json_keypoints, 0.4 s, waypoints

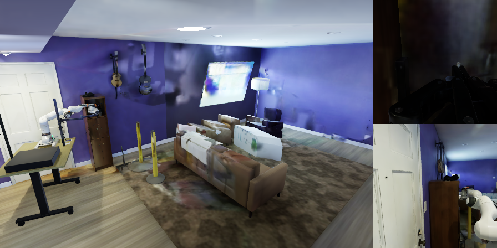R 668 541 168, -28 96 7, 96 28 1, 4. Camera 1018 -3515 1035, 35 89 -31, 93 -36 0
{"arm": {"points": [701.7, 426.4, 159.7, 656.1, 537.8, 168.3, 679.5, 544.7, 168.5]}}

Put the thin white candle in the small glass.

{"arm": {"points": [699.2, 426.8, 203.4, 659.6, 540.5, 206.1, 679.0, 545.5, 206.1]}}
